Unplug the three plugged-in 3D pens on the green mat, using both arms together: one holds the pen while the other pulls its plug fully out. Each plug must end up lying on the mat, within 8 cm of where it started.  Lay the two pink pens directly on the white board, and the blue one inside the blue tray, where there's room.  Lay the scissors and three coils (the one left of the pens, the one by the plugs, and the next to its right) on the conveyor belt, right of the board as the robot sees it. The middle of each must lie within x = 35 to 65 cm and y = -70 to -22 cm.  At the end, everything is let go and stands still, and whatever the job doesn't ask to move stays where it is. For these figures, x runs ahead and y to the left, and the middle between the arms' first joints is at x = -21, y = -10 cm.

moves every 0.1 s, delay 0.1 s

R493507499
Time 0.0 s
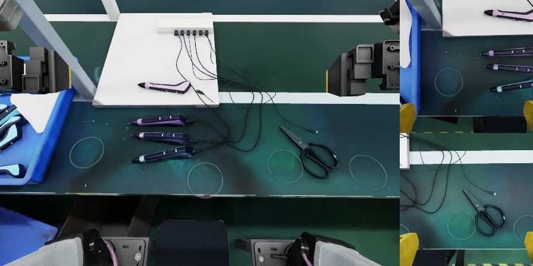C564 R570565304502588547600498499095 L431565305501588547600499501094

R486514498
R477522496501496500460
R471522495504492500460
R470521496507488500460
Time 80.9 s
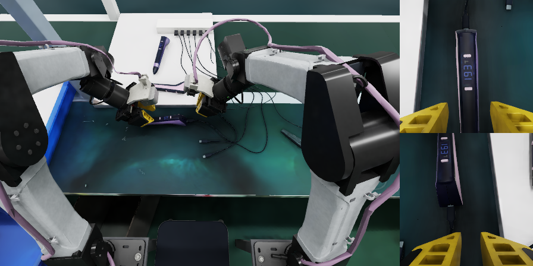C564 R498627333438578505505498600017 L465628327564577499501498400036

R489504486496495501500
R490504486496496501500
R489505486495496501500
R488505485495497501500
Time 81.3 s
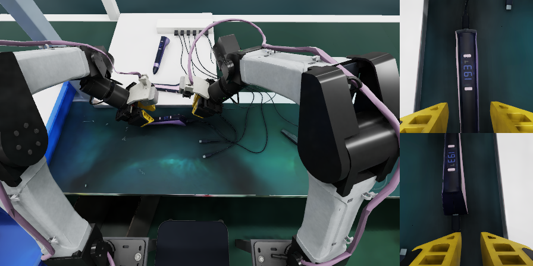C564 R495627332438578503503498600017 L465628327564577499501498400037

R488505485495497501500
R491505487495498501500
R494505489495498501500
R496505490496499501500
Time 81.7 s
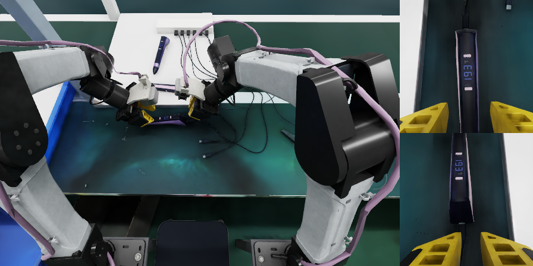C564 R493627331438578502501498600017 L465628327564577499501498400037

R497505491496499501500
R497505491496499501500
R497506490495498501500
R497506490496498501500
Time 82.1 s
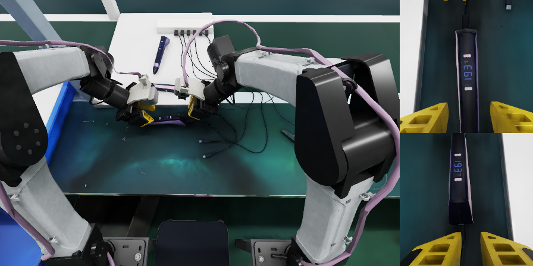C564 R492627331438578502501498600017 L465628327564577499501498400037

R498505490496499501500
R499504492497499500500
R500503495
hold
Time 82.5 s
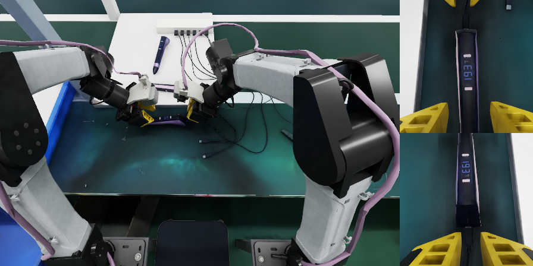C564 R491628329437578499500501600017 L465628327564577499501498400037

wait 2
R501505499 L499505500
R501510499499499500500 L499510500
R501515498 L499515500
R501517499500498500500 L499520498
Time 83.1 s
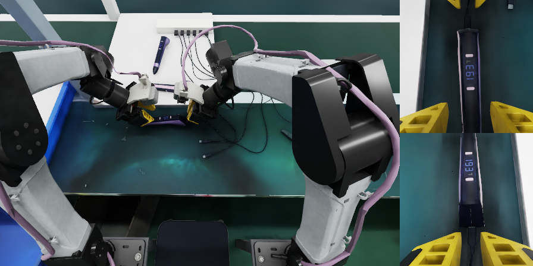C564 R492629328437578498500503600017 L465628328563577500501500400037

R501513501 L499519497498499500500
R500509503503498501500 L499518497
R499506505503498501500 L499515498
R500507504503499501500 L499515498
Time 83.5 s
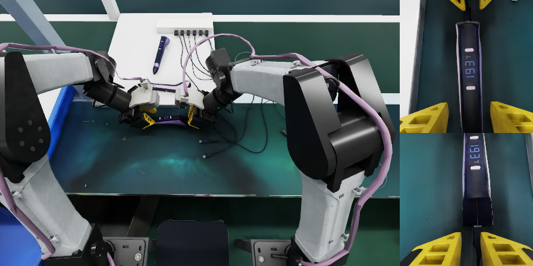C564 R492634327438578495499505600017 L465632328563577500501500400037

R500505504503499501500 L499513497
R500507504503499501500 L499513497
R501509503 L499514497
R502510503 L499514496
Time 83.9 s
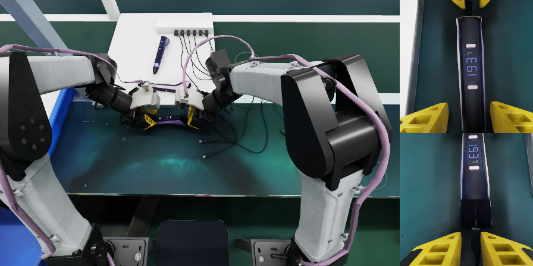C564 R491635327436577496498504600017 L465634328563577501501500400037

R502509502 L499512496
R502505502 L499509496
R502502502 L499507496
R502501502 L499506496
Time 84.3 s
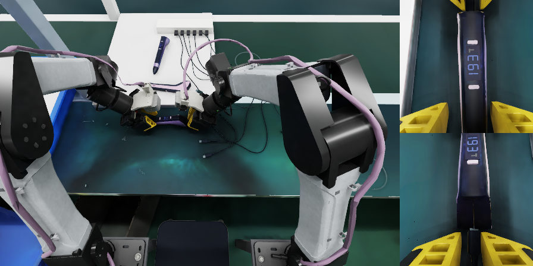C564 R491637327436577496498504600017 L465636328563577501501500400037

R502501503 L499506496
R502500503 L499505496
R502500503 L499504497
R502500502 L499502498
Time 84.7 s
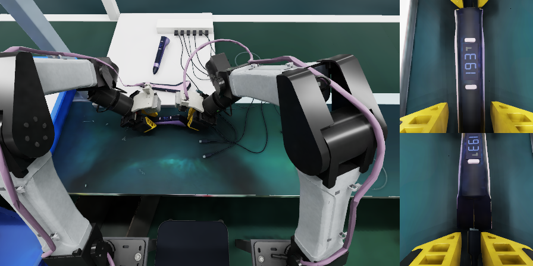C564 R491637327436577496497503600017 L465637327564577500501499400037

R501500502
hold
hold
hold
R501500501500500499483 L499500501501500500463
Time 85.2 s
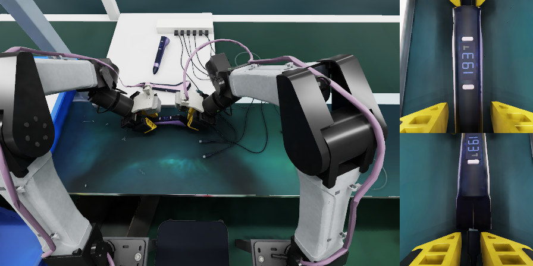C564 R491637327436577496497503600017 L465637327564577500502498400037

R501500500500500499483 L499500501501500500463
R501500500500500499491 L500500500500500500478
R501500501500500499491 L500500500500500500478
R500500501500500499491 L500500500500500500478
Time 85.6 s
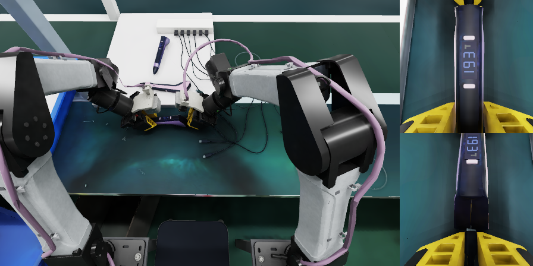C564 R491637327436577496497502600010 L465637327564577500502498400023

R505499503501501498491 L495498501500499501490
R509498504500503496491 L491497501500499503490
R513497505500504495491 L488495501500498505490
R517496506500504493491 L484493502500498506490
R520495508500505492491 L480492502500497508490
R524494509500506491491 L476490503500497509490
R526494510501507490491 L475489504501497511490
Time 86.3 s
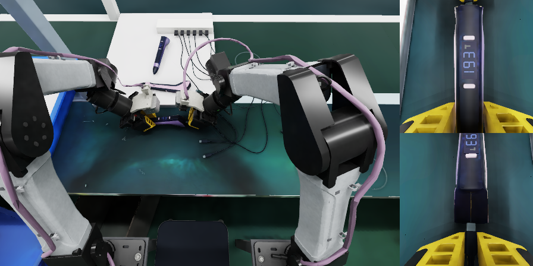C564 R492637327438578496498504600010 L464637327563577500503497400023

R526494509501507490491 L475488504502497511490
R516490507502505494491 L481488504502499510490
R507489502502501500491 L489487503503501505490
R504491500502498504491 L494486503503502501490
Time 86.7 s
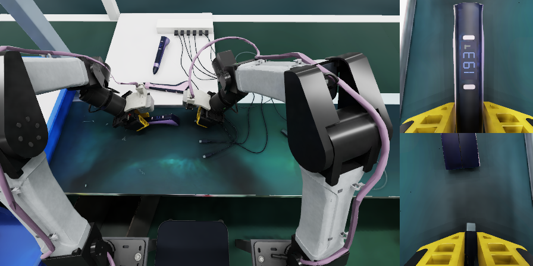C564 R499639329445583498503504600010 L459637327559581500506496400023

R503492498502497505491 L497485502503502499490
R501494495502496507491 L499484501503503496490
R498497492501495509491 L503482501503504494490
R498498491501495509491 L506482501504505492490
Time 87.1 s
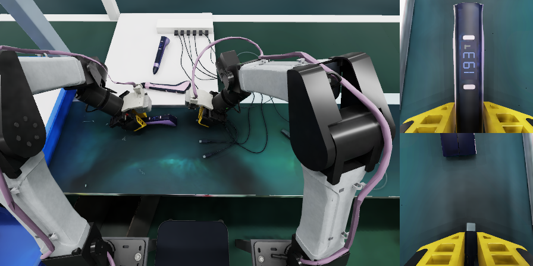C564 R500639330442582498501503600010 L457636326558581500506496400023

R498498491500496507491 L507483502503504492490
R498498492500498504491 L508485502503503493490
R499498493 L507486503502502495490
R500498493 L507488503502501495490
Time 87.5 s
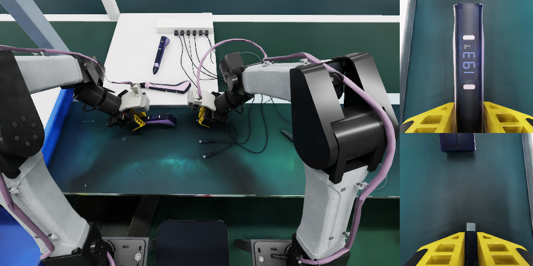C564 R500639330437578498498501600010 L457635326561580500503497400023

R499498493 L506488503502501496490
R499498493 L505490502502501496490
R500498493 L504492501
R500498494 L503494501
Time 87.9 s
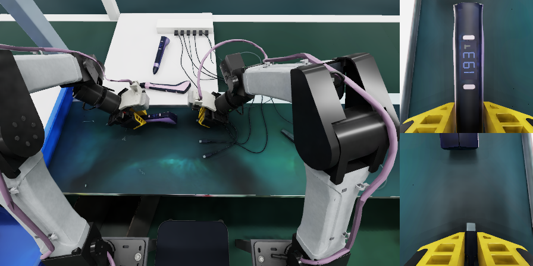C564 R500639329437578499498500600010 L458633327563578500503498400023

R500498495 L501496501
R499498496 L500497501
R499498497 L500498501
R499498498
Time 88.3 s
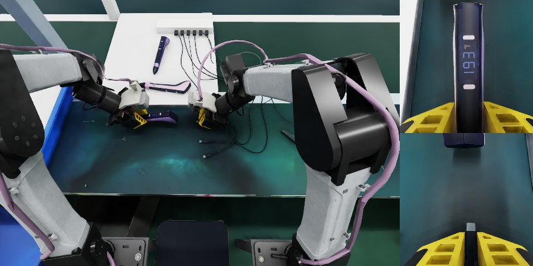C564 R500639328437577498498501600010 L458632327564577500502498400023

R499498499
hold
R499498501
R499498502
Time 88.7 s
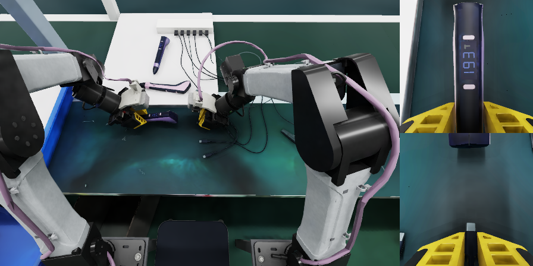C564 R500639327437577497498503600010 L458632327564577500502498400023

R500498503
R500498503
R500498503
R500498503
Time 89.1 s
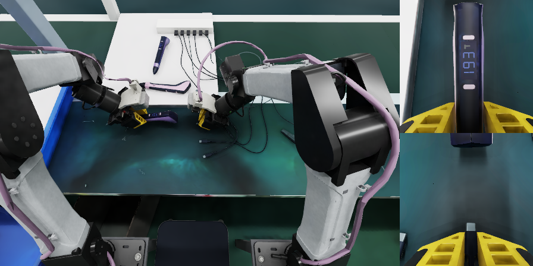C564 R500639327437578496498503600010 L458632327564577500502498400023

R500498503
R500498503
R500499503
R500499503
R500499503
R500499503501500500514 L499489501500499501490
R500499503501500500509 L499477502500497501490
R501489502500500500507 L497468509500490500490
R503480501 L495464515499482500490
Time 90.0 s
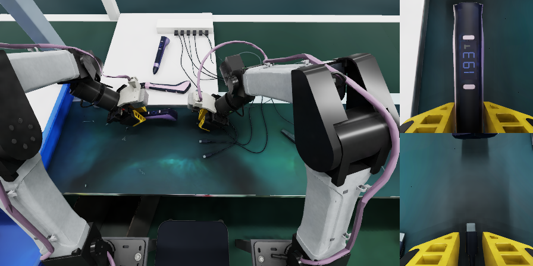C564 R500639327437578497498502600020 L458628328564577502503500400023

R513473497500502500520 L492472522497476500490
R523469495501505500520 L489480529496472499490
R533477490500508499511 L486489537497470499490
R542489485497511497500 L483495542498469499490
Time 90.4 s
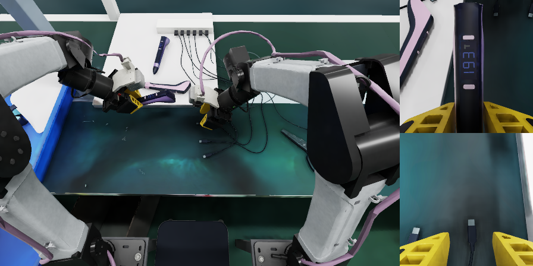C564 R503630327436577501500499600038 L457618334562577515523500403023

R544500483496512496500 L481497545499469500490
R543505482495513496500 L479498548500469501490
R543505484496513497500 L478500551501468502490
R542503487498513497500 L478503552501468502490
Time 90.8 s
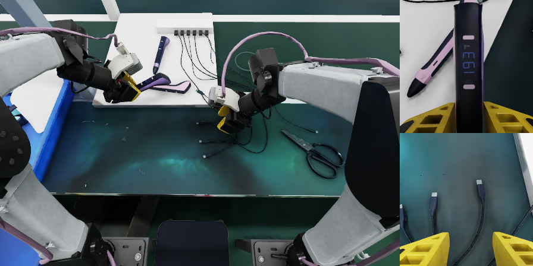C564 R516627321439579507512501599038 L454616344557577529549497413023

R542503489498513497500 L478507552500468501490
R541503488498513497500 L479510552500468501490
R541503488498513497500 L479511552499468501490
R542504487498513497500 L480511552500468502490
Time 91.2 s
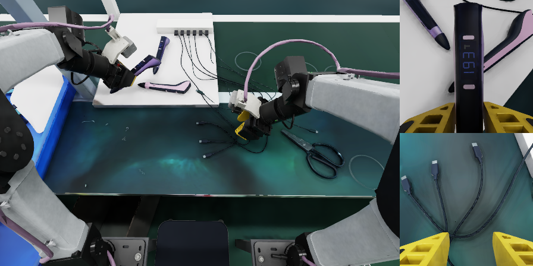C564 R530626317443581515526501596038 L449615356546577544572497431023

R542503486498513497500 L481509553501469502490
R542504485497513497500 L480509553501468502490
R541504484497512497500 L479513552502468502490
R540505482496511498500 L478516551502467502490
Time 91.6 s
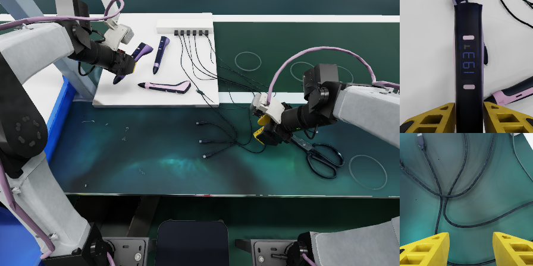C564 R543626314448582524541500591038 L445615369532579553588496453023

R540505481496511498500 L479524548502472502490
R539505480496511498500 L479530546502476502490
R539505480495510498500 L482535537502483502490
R538505480495510498500 L485539528502489503490
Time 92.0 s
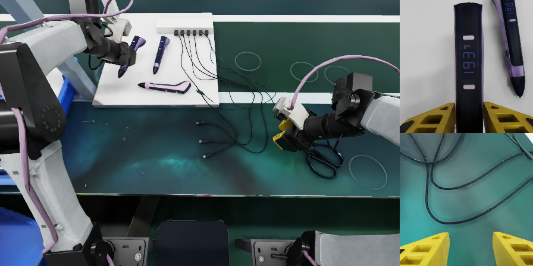C564 R557625310454583531555499584038 L441620380518579558597496474023

R538506480495510498500 L489535520503493503490
R538505479495510499500 L491530518505495503490
R537505479495510499500 L492519516506496503490
R533505480495509499500 L493515513505496503490
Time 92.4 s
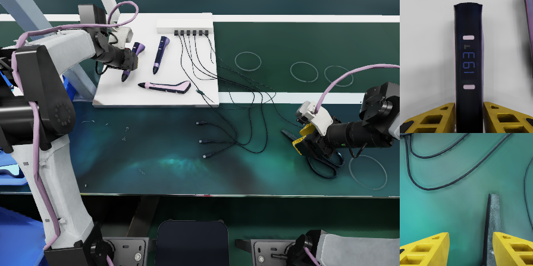C564 R571625306461585535566499575038 L440628383515580558598496479023

R523504484496506500500 L493516510503496503490
R519503486496504500500 L494517508502496503490
R517502488497503501500 L494518508502497503490
R516502490497502501500 L494518507501497502490
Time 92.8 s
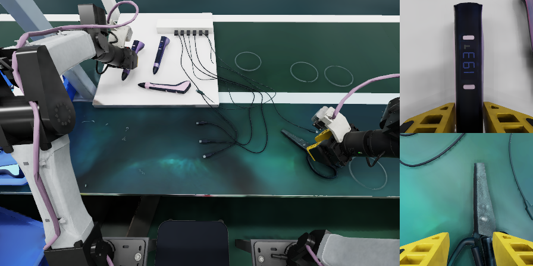C564 R579626302465586537572500569038 L439628384515579560598497480023

R515501493497502501500 L495517506501497502490
R510502495 L497512504
R508503495497500501500 L498503503
R507505494497499502500 L499499503
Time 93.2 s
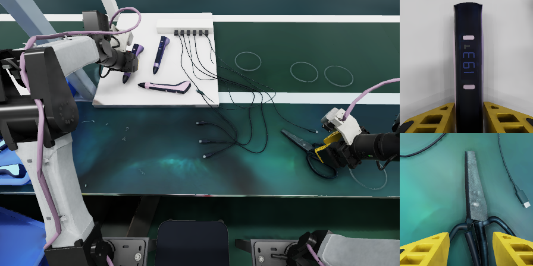C564 R583625300467587538574498567038 L438632385512579560598499482023

R509505494497499502500
R510505495497499502500
R509505495497499503500
R505506495497499503500
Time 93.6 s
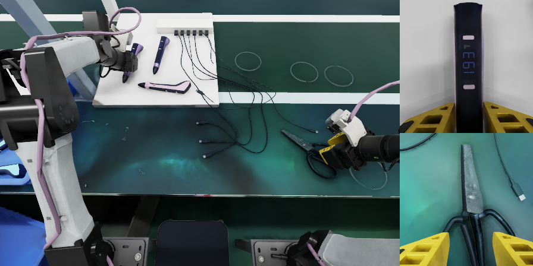C564 R586625299468587538574498567038 L438632386511578561599500483023

R503506496497499503500
R500506496497499503500
R500506497496499503500
R500506497496500503500
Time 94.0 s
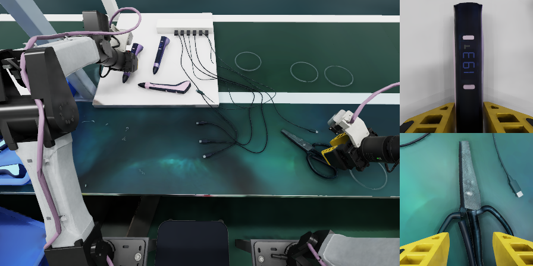C564 R587625299468587538574497567038 L438632386511578561599500483023

R500505497496500503500
R500505497497500503500
R500502498
hold
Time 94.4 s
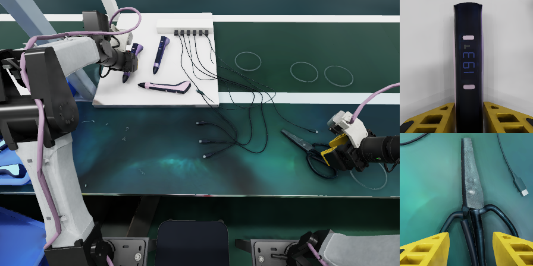C564 R587626298466587536574501567038 L438632386511578561599500483023

hold
hold
hold
hold
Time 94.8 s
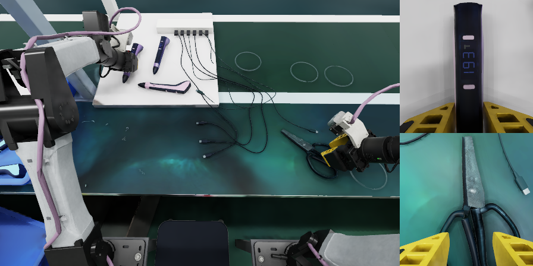C564 R587626298466587535574502567038 L438632386511578561599500483023

R504500498500497500500
R506500496500494500500
R508500495501493500500
R505500495501493500500
R503500495500493500500
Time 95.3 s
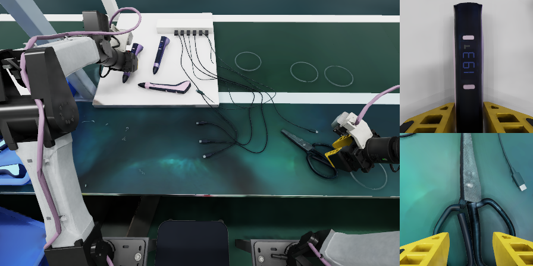C564 R590626297465587534571501570038 L438632386511578561599500483023

R503500495500492501500
R504500495500492501500
R503500494500494501500
R499500495500496501500
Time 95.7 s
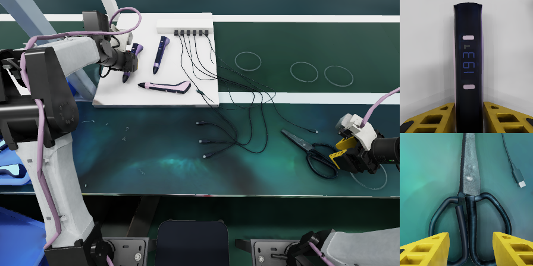C564 R592626297463587532567501575038 L438632386511578561599500483023

R497500497
R497500498
R497500498
R497500499
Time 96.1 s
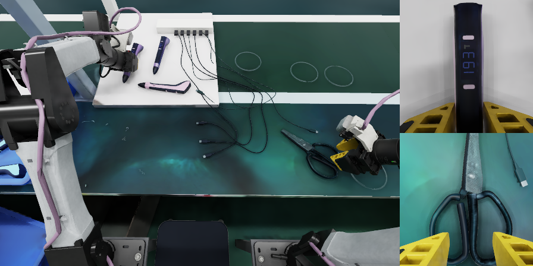C564 R592626296462587532565501576038 L438632386511578561599500483023

R498500499
hold
hold
hold
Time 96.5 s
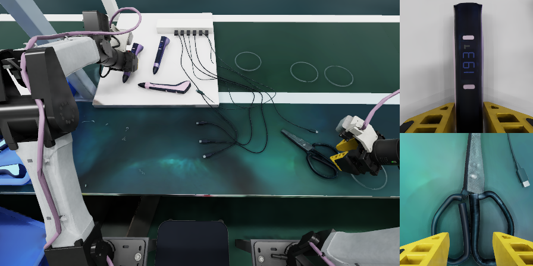C564 R592626295461587531564501577038 L438632386511578561599500483023

hold
R497503502 L501500500500501500515
R494507504 L501500500500501500515
R494513504 L500491497500500500513
R495519504 L499482494
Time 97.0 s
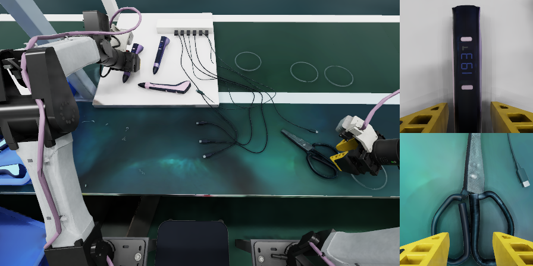C564 R592626296461587531564501577038 L438632386512578561598499482036

R496523503 L499471488
R498523504 L499459483
R499520504 L499447478501500500540
R499518505 L499442476502500500540
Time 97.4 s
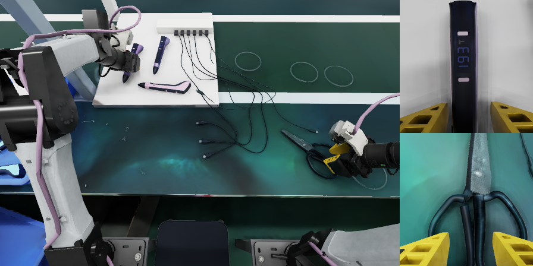C564 R591633295460587530564503577038 L438629384512579560598499482046

R499513504 L498456479501500500538
R499511504 L498468477500500500518
R499509503 L497480476498499501509
R498509503 L497483474497499501500
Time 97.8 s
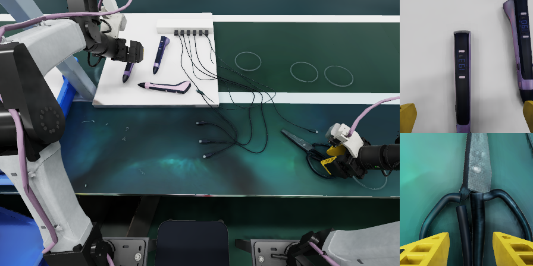C564 R591636296461587531564502577038 L439616381512577563598499482093

R497508502 L496479478
R497507501 L496476481
R497505501 L496477483
R496504501 L496480484
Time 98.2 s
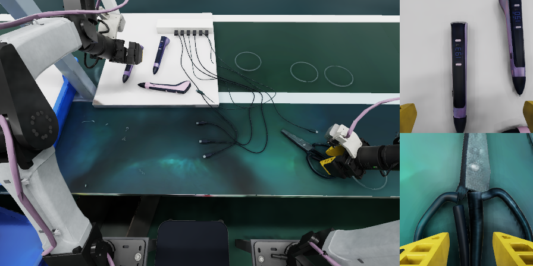C564 R591637296461587531564501577038 L439613377513578561598499482093

R496504501 L495483484
R496504501 L495484483
R497503501 L496484483
R499501501 L496484485
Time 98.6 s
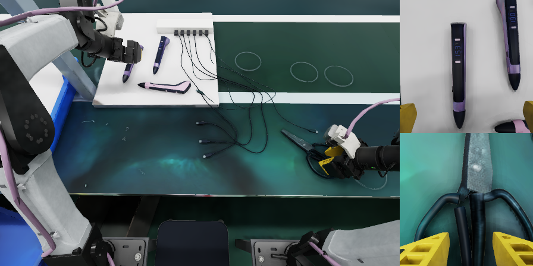C564 R591638296461587531564501576038 L439611375513578561598498482093

L496485487
L495488488
L495489489
L496490489
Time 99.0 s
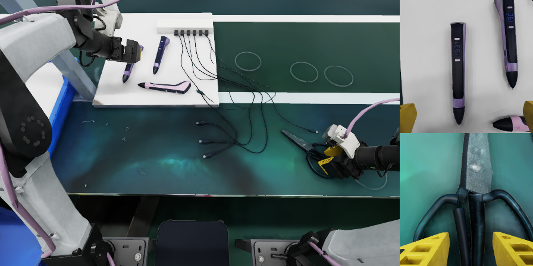C564 R591638296462587531565501576038 L440610374513578561598498482093

L496489490
L497489492
L497492496
L497498498
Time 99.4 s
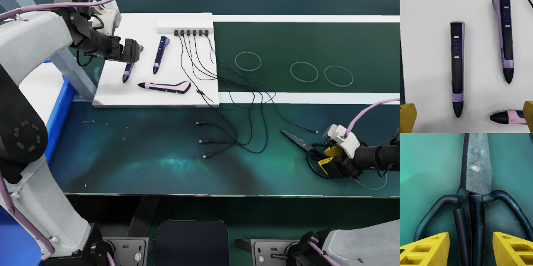C564 R591638296461587531565501576038 L440607372512578562598499482093

L497504499
L497506499
L498504500
L498503500
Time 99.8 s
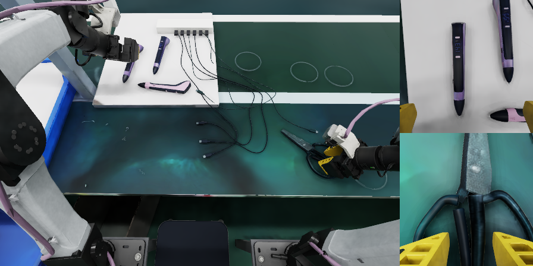C564 R591638296461587532565501576038 L439606371512578562598500482093

L498503501
L499503501
L499502501
L499502501
L499502501
L499502501
L499502501
L500502501
L500502501
L500502501
L500502501
L500502501
L500502501
R499500500500500500462
R499500500500500500462
